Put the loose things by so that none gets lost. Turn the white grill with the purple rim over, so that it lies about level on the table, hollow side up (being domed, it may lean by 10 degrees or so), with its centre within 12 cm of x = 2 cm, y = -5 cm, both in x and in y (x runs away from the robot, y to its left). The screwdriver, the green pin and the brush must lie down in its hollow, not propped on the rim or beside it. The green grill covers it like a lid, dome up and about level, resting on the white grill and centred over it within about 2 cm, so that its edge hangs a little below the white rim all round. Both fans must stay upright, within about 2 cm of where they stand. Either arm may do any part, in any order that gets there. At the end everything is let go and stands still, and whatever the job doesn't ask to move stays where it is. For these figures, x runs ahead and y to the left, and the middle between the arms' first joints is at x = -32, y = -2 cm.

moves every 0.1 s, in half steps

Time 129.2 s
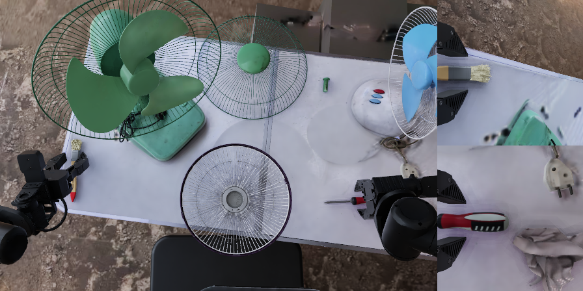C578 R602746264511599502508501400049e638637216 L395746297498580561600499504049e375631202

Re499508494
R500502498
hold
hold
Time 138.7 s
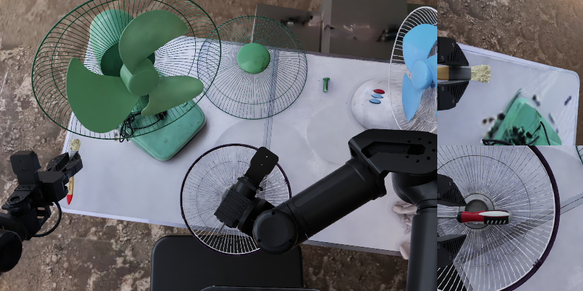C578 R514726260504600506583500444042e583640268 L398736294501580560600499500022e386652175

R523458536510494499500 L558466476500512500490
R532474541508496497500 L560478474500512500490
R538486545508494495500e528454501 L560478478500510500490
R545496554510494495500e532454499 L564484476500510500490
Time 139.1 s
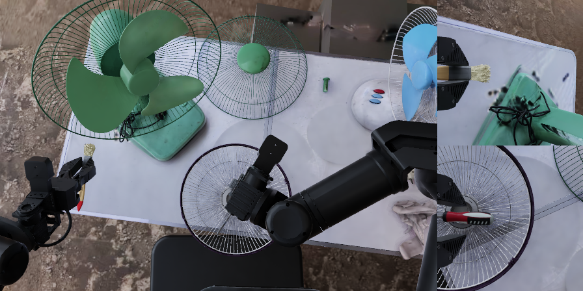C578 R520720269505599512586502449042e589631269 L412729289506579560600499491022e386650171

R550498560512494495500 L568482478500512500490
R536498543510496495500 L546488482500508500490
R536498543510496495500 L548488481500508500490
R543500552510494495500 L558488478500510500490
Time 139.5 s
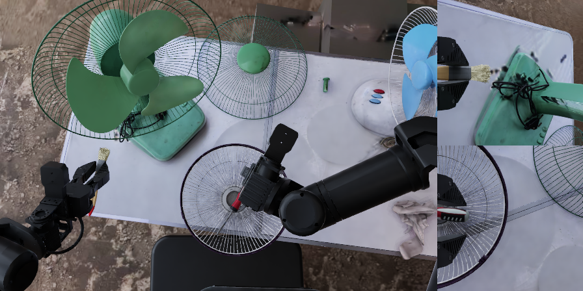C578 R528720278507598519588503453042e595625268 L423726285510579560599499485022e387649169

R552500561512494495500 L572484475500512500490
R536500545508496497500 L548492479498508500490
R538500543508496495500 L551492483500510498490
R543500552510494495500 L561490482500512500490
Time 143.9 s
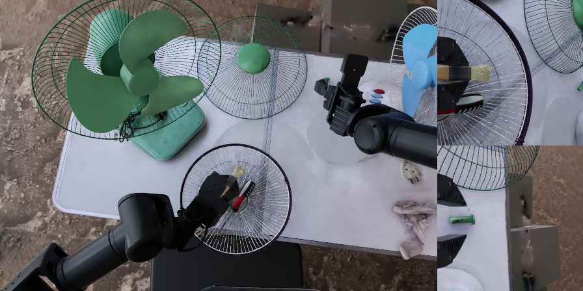C578 R582734348510578561599500483042e612625258 L509738276538579547579499438022e409684207

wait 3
L500500498500502500519
L500500500500502500519
L498500502500500500516
L498500500500500500507
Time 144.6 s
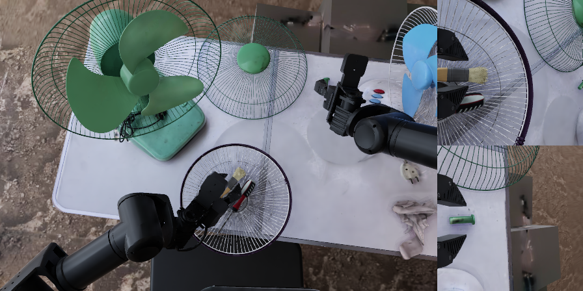C578 R582734348510578561599500483042e612625258 L510738276538580547578499438038e409684208

hold
hold
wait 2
R501514510500498500500 L495472494
R504528520500494500500 L491446489
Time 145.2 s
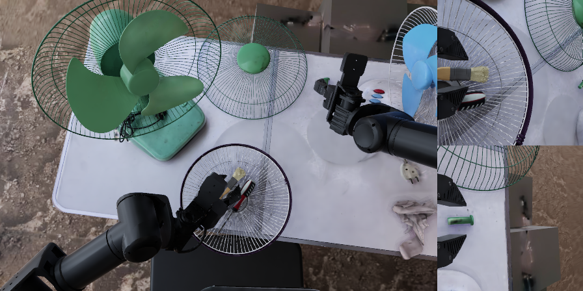C578 R582735350509578562599501485042e611626259 L509735274538580546578499437039e409684207

R506534522 L487428491504502500500
R508534523 L483428492506504501500
R504526518 L486444495506504501500
R501520514 L484458500511512505500
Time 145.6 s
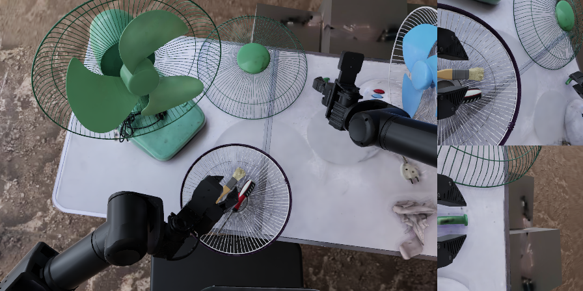C578 R583741354508578562599500486042e607630261 L506723272539579547575501434039e405681208

R501520512 L480464500515520509500
R503520508 L478472502521526510500
R502518504 L478484502523530510500
R500510500 L482492496519532510500
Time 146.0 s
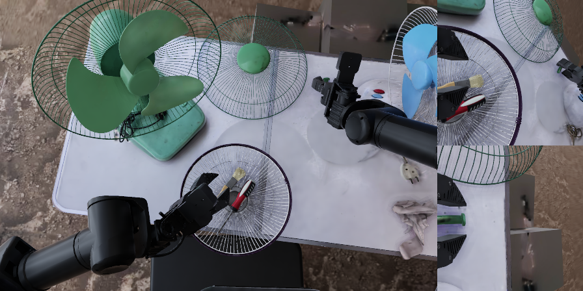C578 R584745355509578562599500486042e605633262 L501719272543575550561517423039e396671212

L480492496519530512500
L480490496521530512500
L481492494521532510500
L481494494519532512500
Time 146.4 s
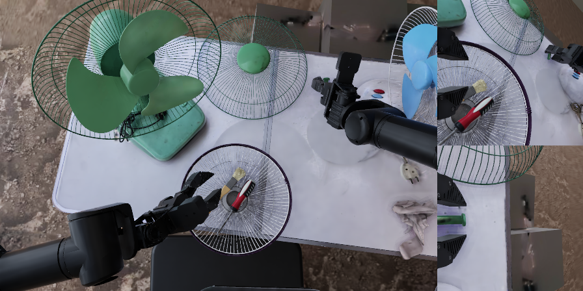C578 R584745355509578562599500486042e604633262 L497717273549570551540534415039e386658214

L479496494519530512500
L480494496521530510500
L477498494519530512500
L476498496517530512500
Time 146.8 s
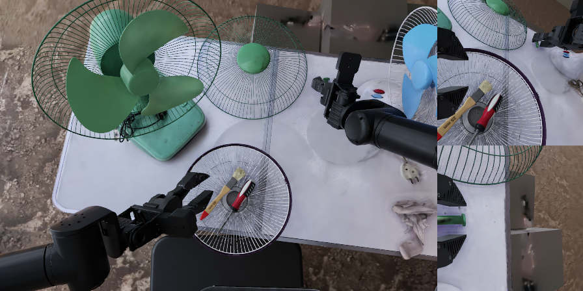C578 R584745355509578562599500486042e604633262 L493715272555567550517550415039e380646213

L478496498519530512500
L474498500521528512500
L476498498519530510500
L474498500519530512500
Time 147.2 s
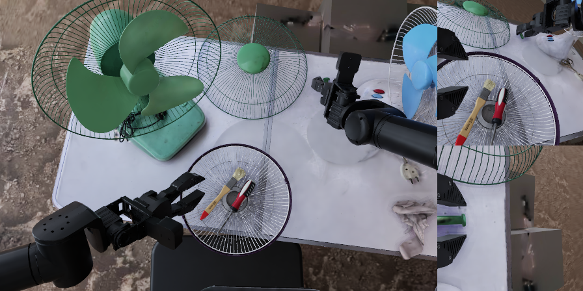C578 R584745355508578562599500486042e604633262 L489713272561564547493563423039e377636210

L474496502521528512500
L476496502519528512500
L474496502519528512500
L477492508521526510500
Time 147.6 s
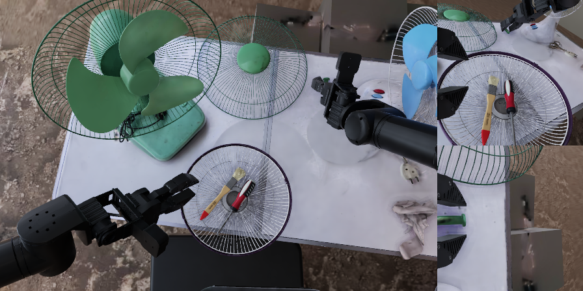C578 R584745355508578562599500486042e604633262 L485712271565563543474571434039e376630209

L478496506517522508500
L482496506513518507500
L489498507509510505500
L491496507508508503500
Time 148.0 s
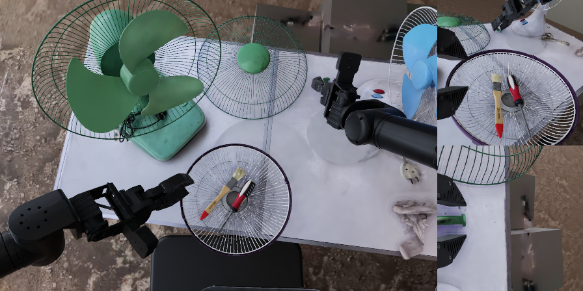C578 R584745355508578562599500486042e604633262 L482712271568562539462575446039e375627209

L492494503509512505500
L489494507511514505500
L489494507513514505500
L491496507508508503500
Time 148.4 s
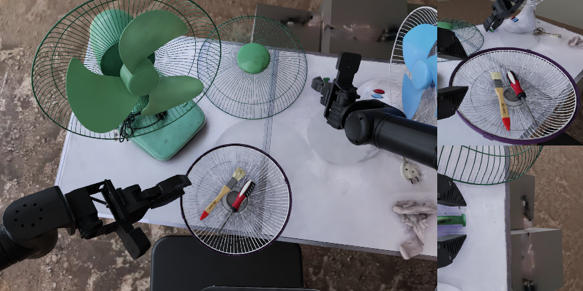C578 R584745355508578562599500486042e604633262 L480711271569562537455577455039e375626209

L496496504
L499498506
L499498506
L500496504
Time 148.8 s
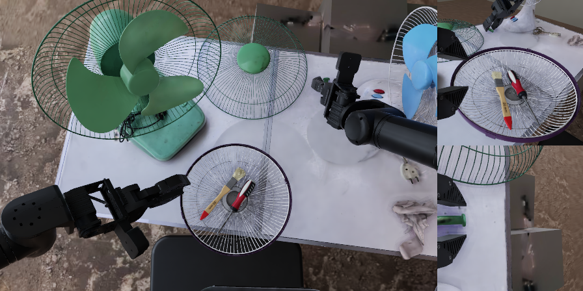C578 R584745355508578562599500486042e604633262 L479711271569562536454577456039e375626209

L502496504
L502496504
L502496504
L500496504
R500500496502498500485 L500498504
R499498492502498500485 L500498504
R505500487500500500488 L502498502
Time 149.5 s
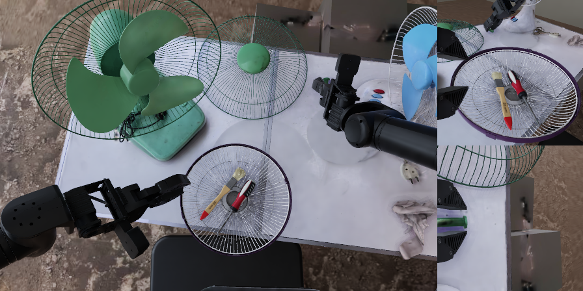C578 R583744355508578563599501487030e605633261 L479711271569562537454577456039e375625209

R503500488498500500495 L502496502
R503500492 L500496502
R504500498 L500498504
R506500499 L500498504
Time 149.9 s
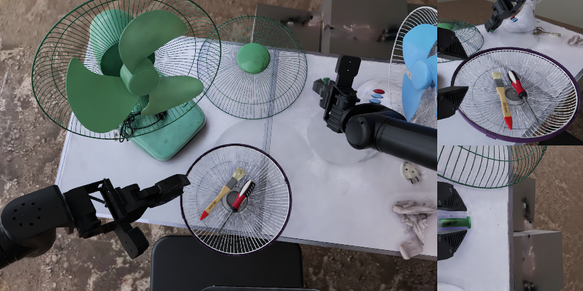C578 R582744354507578562599501487028e606633261 L479711271569562537454577456039e375625209

R506500499 L502498502
R506500499 L502498502
R506500499 L502498502
R506500499 L502498502
R506500499 L502498502
R504500500 L502498502
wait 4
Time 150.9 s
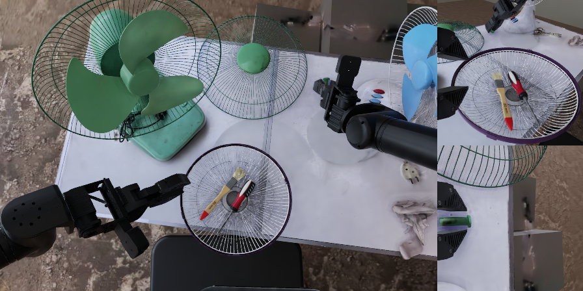C578 R583744353507578562599501487027e606632261 L479711272569562537454577456039e375625209

R502500500500502500473
R502500500500502500473
R498502500500500500482
R496502500500500500484
